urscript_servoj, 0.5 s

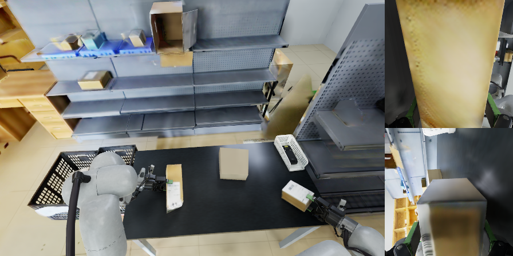R joints 20 -86 -120 -148 -26 139 -10, 323 -565 71, 80 53 -27, -23 -15 -96, 87. L joints 5 32 8 -128 -75 100 71, 464 203 60, 2 -95 -32, 3 -32 95, 88. Camera -49 57 1103, 69 0 -72, -4 -100 -4
servoj([0.3577, -1.4944, -2.0961, -2.5827, -0.4559, 2.4302, -0.1769]) # right
rq_move(2) # right
servoj([0.0879, 0.5594, 0.1402, -2.2411, -1.3027, 1.7458, 1.2364]) # left
rq_move(0) # left

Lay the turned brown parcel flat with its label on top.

servoj([0.2835, -1.4790, -2.0653, -2.5388, -0.4398, 2.3087, -0.2010]) # right
rq_move(0) # right
servoj([0.1310, 0.5705, 0.1872, -2.2101, -1.2355, 1.6920, 1.2495]) # left
